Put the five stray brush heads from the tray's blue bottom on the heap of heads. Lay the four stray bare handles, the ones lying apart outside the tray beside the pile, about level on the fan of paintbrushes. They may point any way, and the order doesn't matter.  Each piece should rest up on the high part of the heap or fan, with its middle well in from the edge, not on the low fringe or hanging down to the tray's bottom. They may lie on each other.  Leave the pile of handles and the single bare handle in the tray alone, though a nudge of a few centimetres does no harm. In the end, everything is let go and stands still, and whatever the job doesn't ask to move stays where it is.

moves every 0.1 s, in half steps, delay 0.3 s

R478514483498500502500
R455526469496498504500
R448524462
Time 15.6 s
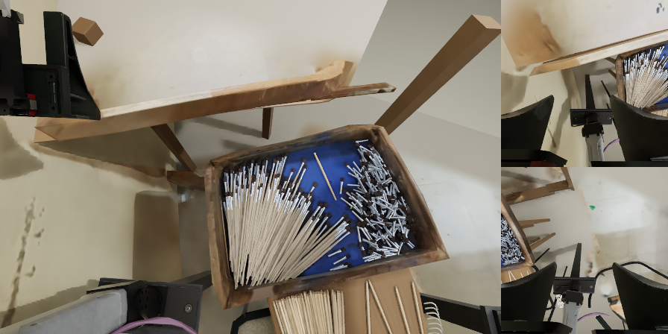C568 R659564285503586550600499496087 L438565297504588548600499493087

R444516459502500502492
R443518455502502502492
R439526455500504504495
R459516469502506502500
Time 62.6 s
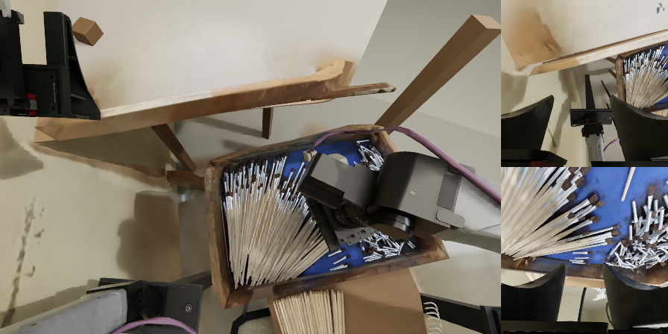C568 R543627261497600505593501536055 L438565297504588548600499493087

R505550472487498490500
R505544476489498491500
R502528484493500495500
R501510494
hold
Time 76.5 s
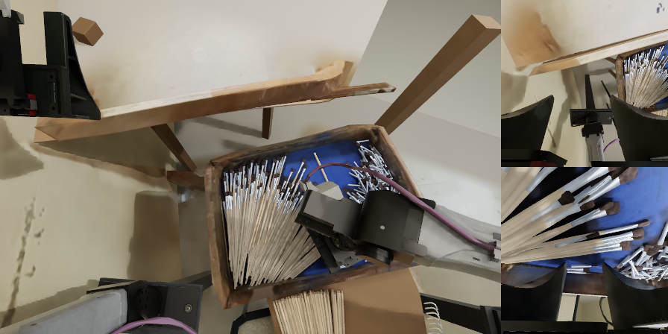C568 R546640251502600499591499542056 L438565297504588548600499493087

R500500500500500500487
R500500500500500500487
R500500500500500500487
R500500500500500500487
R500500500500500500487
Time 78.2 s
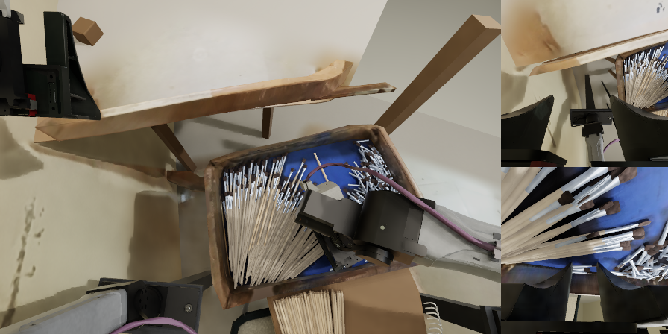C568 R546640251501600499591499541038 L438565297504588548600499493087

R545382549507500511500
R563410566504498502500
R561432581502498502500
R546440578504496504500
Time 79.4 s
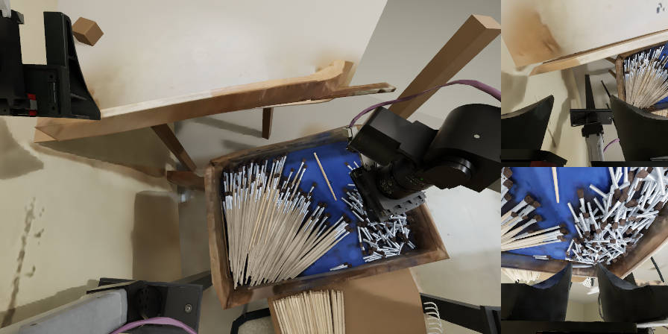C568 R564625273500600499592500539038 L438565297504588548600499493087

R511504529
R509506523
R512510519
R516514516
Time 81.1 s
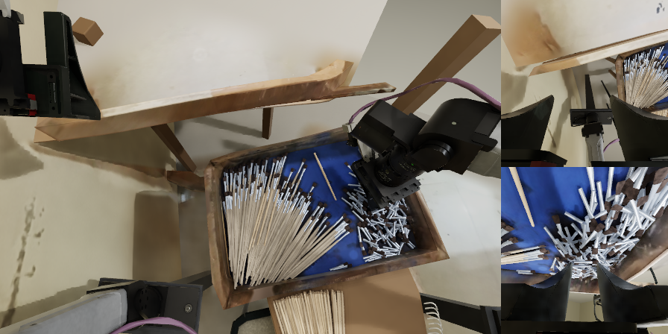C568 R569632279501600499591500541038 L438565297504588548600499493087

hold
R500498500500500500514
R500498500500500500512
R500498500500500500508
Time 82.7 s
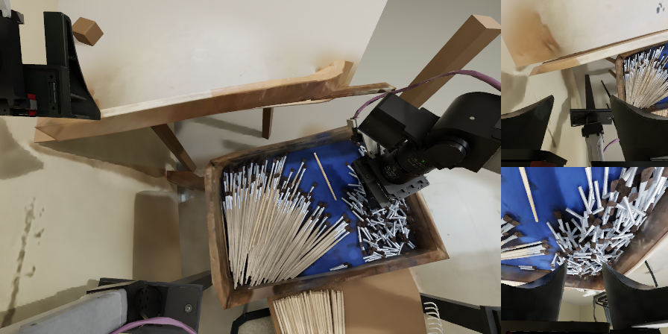C568 R568626278498600501592501540061 L438565297504588548600499493087

R431474434496526502500
R447488454498522502500
R450500448496522500500
R446502442494524497500
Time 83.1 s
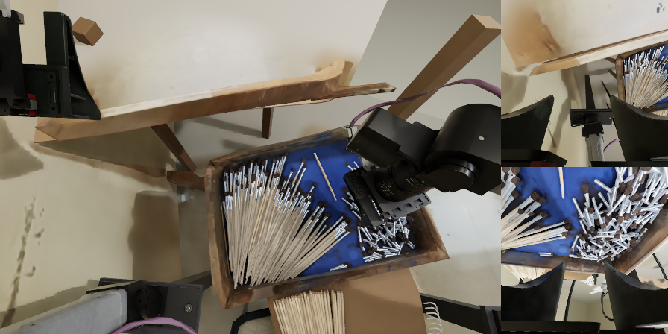C568 R559621267500600500594500534061 L438565297504588548600499493087

R436504428492524497500
R441528431494520499500
R452546444496516502500
R469556456498512500500
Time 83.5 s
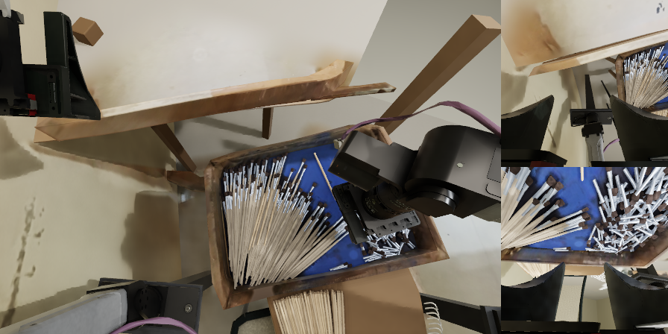C568 R553622259503600496597498526061 L438565297504588548600499493087

R486550466496510496500
R495548469496508496500
R497544475496506498500
R500540478
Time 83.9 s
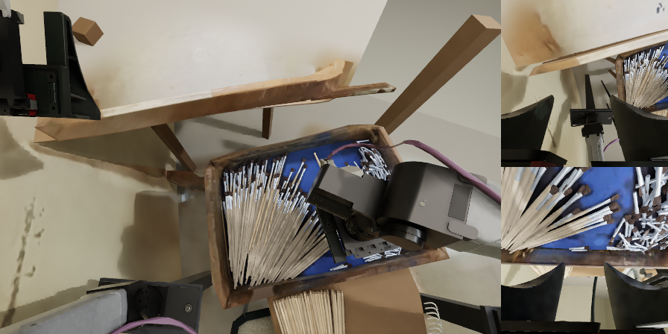C568 R547628252502600495598499521061 L438565297504588548600499493087

R499532478
R498526480
R498522480
R498524480
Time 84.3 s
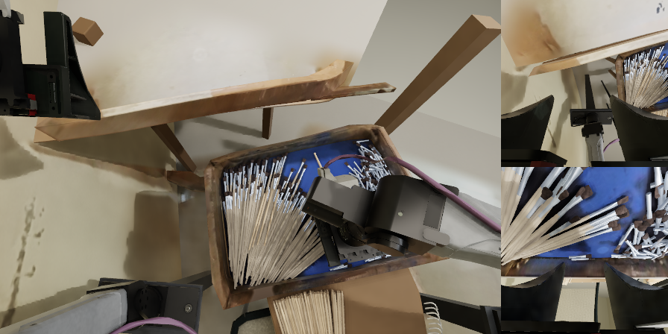C568 R547634251502600495598499519061 L438565297504588548600499493087

R498522480
R498520480
R496520481
R498522484
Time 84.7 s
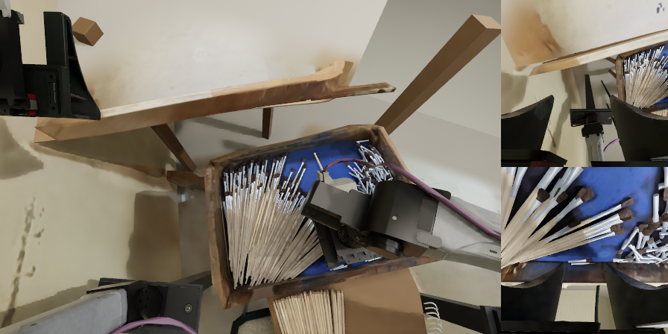C568 R547636250502600495598499519061 L438565297504588548600499493087

R498524484
R500520484
R500516484
R498512484
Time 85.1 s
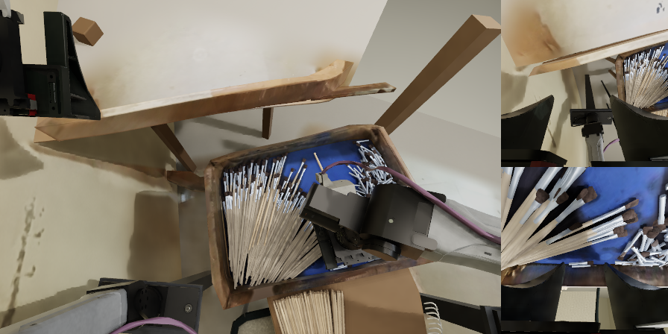C568 R546638250502600495598499519061 L438565297504588548600499493087

R498512484
R498512484
R500510486
R501506492
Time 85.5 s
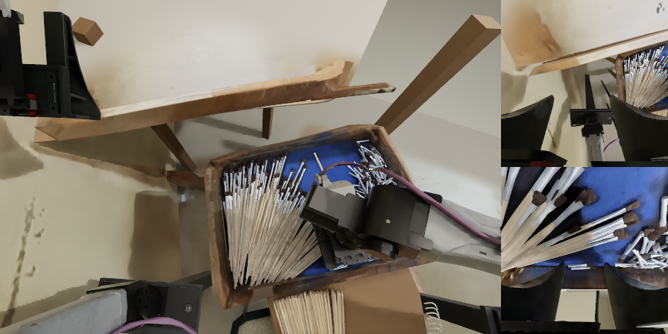C568 R546639249502600495598499519061 L438565297504588548600499493087

hold
hold
hold
R500504500500500500494
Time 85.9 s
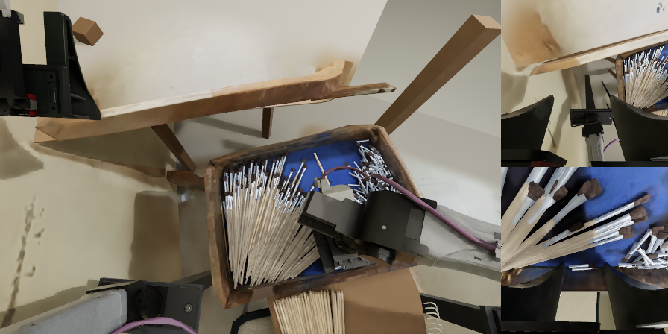C568 R546640248503600494598499519061 L438565297504588548600499493087

R500506500500500500494
R502504500500500498487
R504504498500500498487
R504504498500500498487
R504504498500498498487
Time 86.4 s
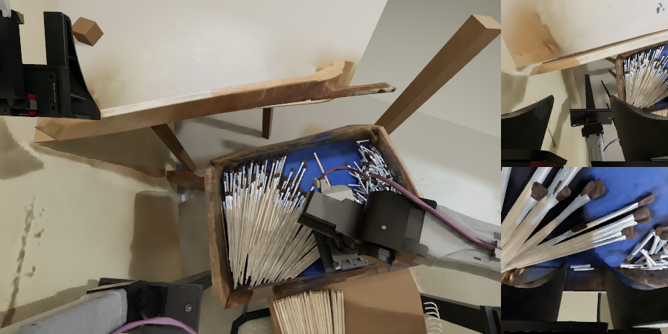C568 R546640248502600493598500519051 L438565297504588548600499493087

R504504498500498498487
R502504498500498498487
R504504498500498498494
R502504498500498498494
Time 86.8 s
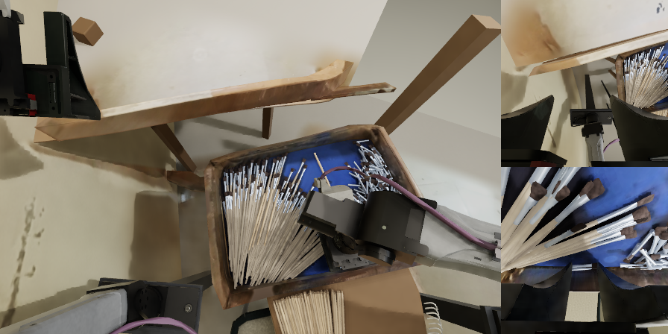C568 R546640248502600493598500518038 L438565297504588548600499493087

R502504498500498498494
R502504498500500498504
R502504498
R502504498
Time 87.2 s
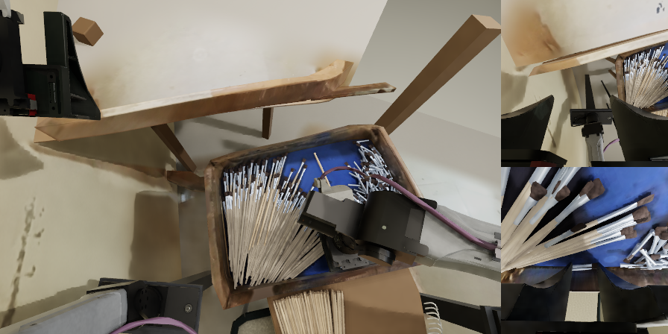C568 R546640248502600493598500518038 L438565297504588548600499493087

R502504500
R502504500
R502504500
R502504500
R493472507507500507500
R486442515514500516500
R482412516517500524500
R478382518518500532500
R498372536515500528500
R518380552512502519500
R537400565509502511500
R543418585507502509500
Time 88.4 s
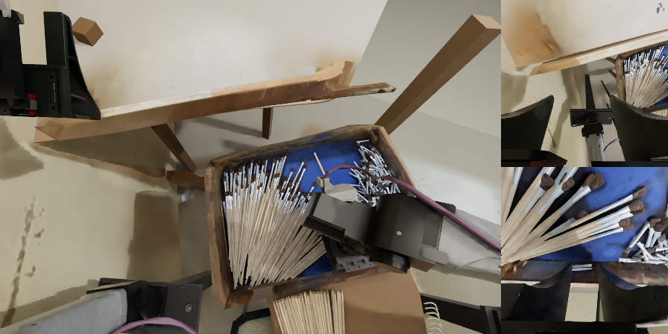C568 R545632248495600499598505520038 L438565297504588548600499493087

R539422597509500511500
R535422599511498513500
R535436599513496512500
R535450599511496509500
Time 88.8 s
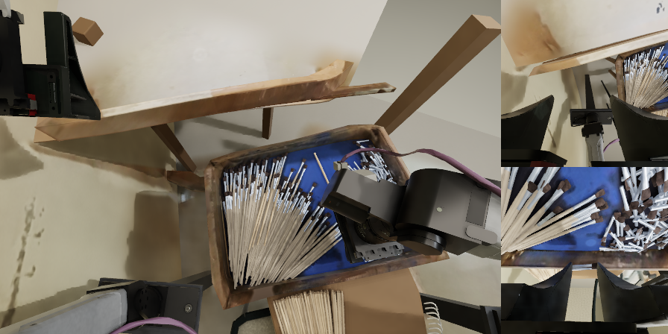C568 R554627256500600496598501517038 L438565297504588548600499493087

R539462599511496507500
R536482593509496505500
R533502580508496501500
R529508568508496501500
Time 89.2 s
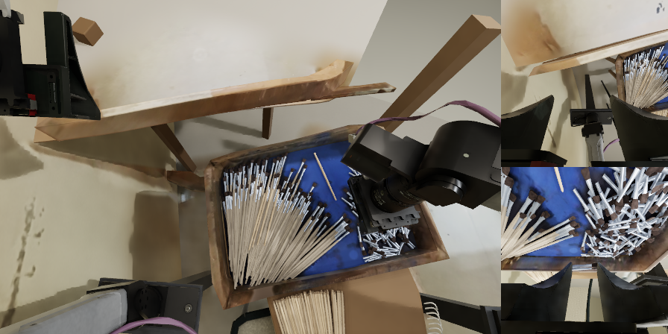C568 R560624268499600497598501517038 L438565297504588548600499493087

R521500561508496503500
R514490554509496505500
R511492548509498505500
R507492543511500507500
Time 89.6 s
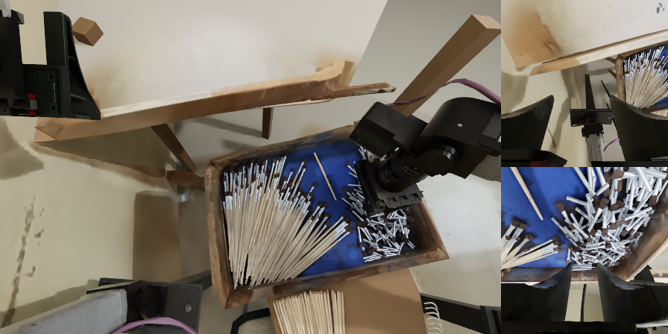C568 R566629275503600496598498518038 L438565297504588548600499493087

R507492541509500507500
R514494536507500505500
R515498532506500503500
R515500530506502503500
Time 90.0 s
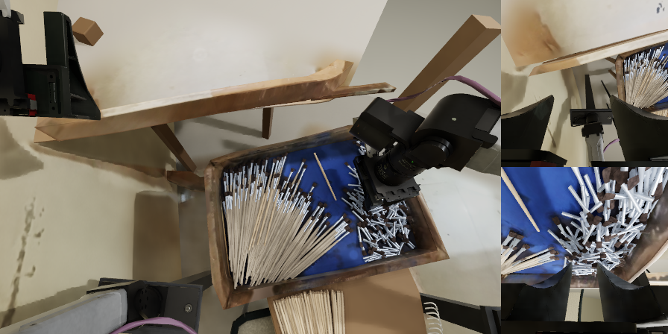C568 R566631278502600497598499520038 L438565297504588548600499493087

R515502530506502503500
R515496528506502503500
R513490528506502503500
R511486525506502503500
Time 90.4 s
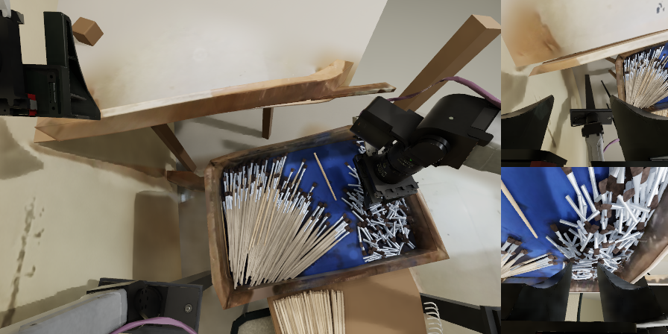C568 R567633279501600497598499520038 L438565297504588548600499493087

R509486525506502503500
R509486525506502503500
R509486525506502503500
R505486523506502503500
R500486516506500503500
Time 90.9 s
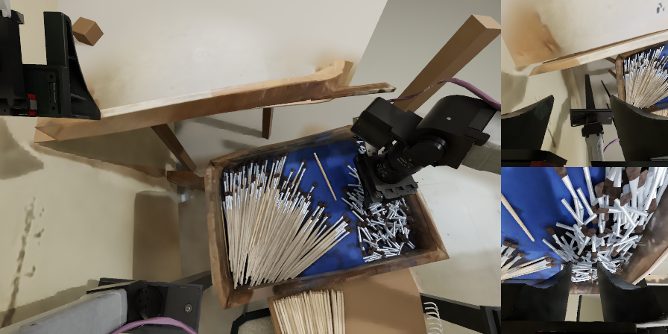C568 R568634280502600497598499520038 L438565297504588548600499493087

R495486509506498503500
R493486507504498504500
R491486507504500504500
R491488507
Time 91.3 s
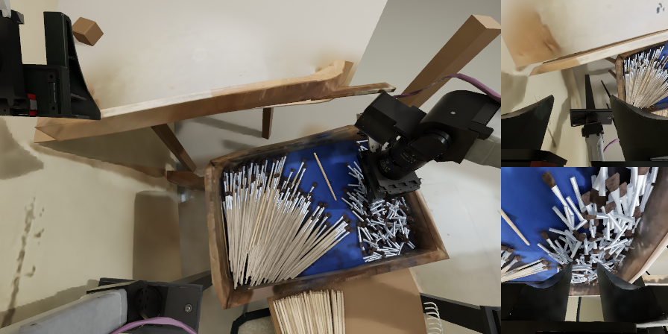C568 R570634282502600498598498519038 L438565297504588548600499493087

R494490503
R498492502
R498494500
R498494500
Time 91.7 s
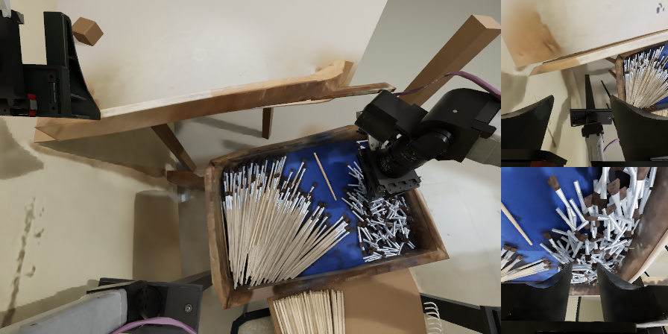C568 R569633283501600499598499520038 L438565297504588548600499493087

R498494500
R498494500
R498494500
R498494500
R498494500
R498494500
R498494500
R498496500
R498496500
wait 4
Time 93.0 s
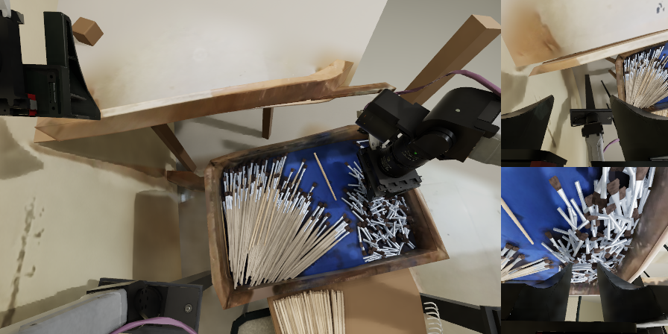C568 R569632283501600500598499520038 L438565297504588548600499493087

R500500500500500500514
R500500500500500500512
R500500500500500500507
hold
hold
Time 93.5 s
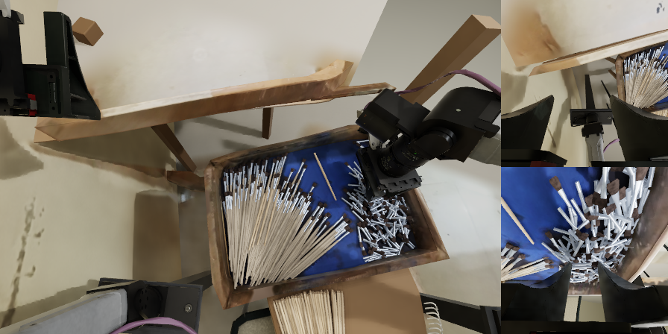C568 R569632283501600500598499520050 L438565297504588548600499493087

hold
hold
hold
R496460504509500509500
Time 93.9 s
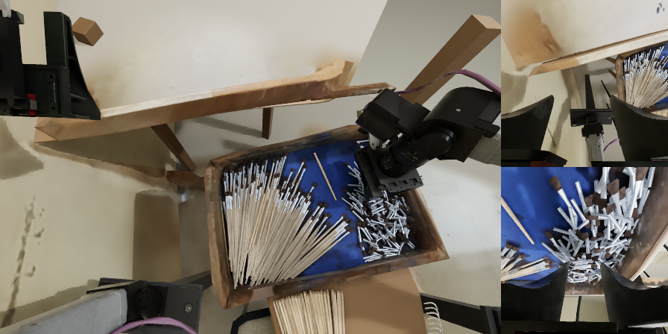C568 R569632283501600500598499520049 L438565297504588548600499493087

R491420509516500516500
R493402507515500514538
R498410504509500509538
R500456500502500502521
R502494496
R505512494494500495500
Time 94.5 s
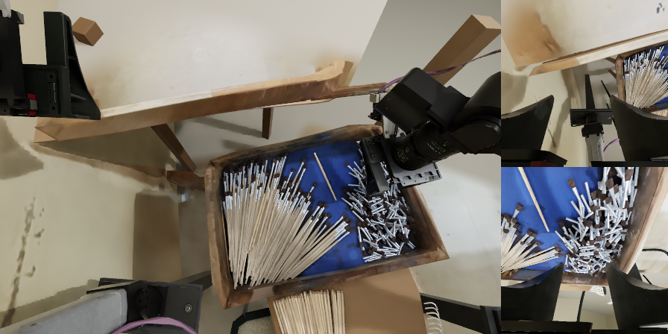C568 R567616285491599509598507520086 L438565297504588548600499493087

R505514494495500493500
R505514494494500495500
R502516498
R502516498
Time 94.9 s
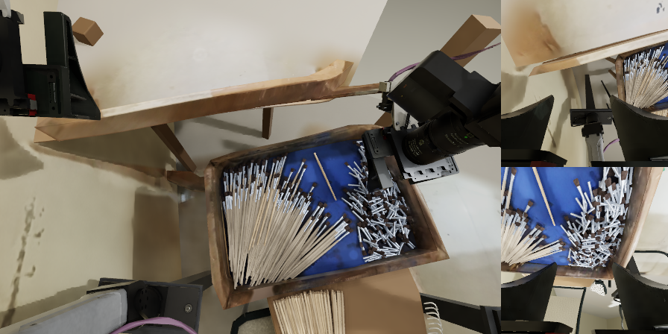C568 R567614284492599509598506520086 L438565297504588548600499493087

R502516498
R502516498
R502514498
R502508500
R502504500
hold
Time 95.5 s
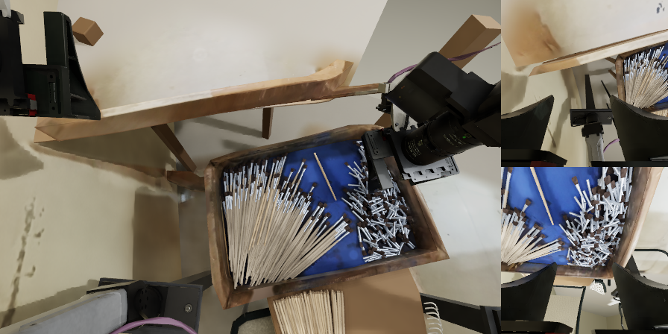C568 R567615284493599508598506520086 L438565297504588548600499493087

hold
hold
hold
hold
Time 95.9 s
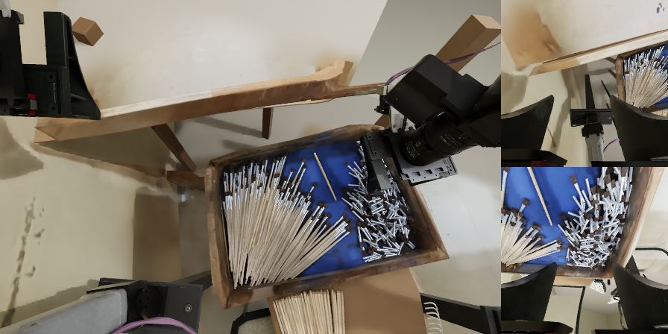C568 R568616284493600507598505520086 L438565297504588548600499493087

hold
hold
hold
hold
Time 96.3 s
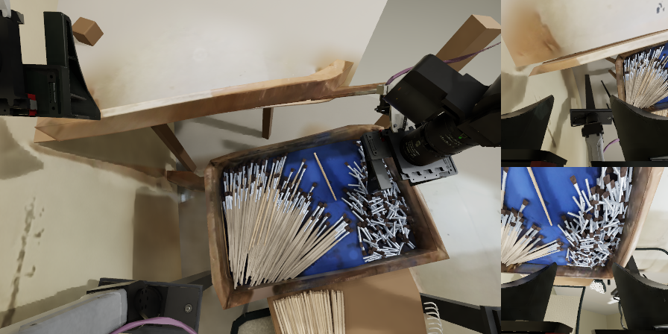C568 R568616284493600507598505520086 L438565297504588548600499493087

hold
hold
hold
hold
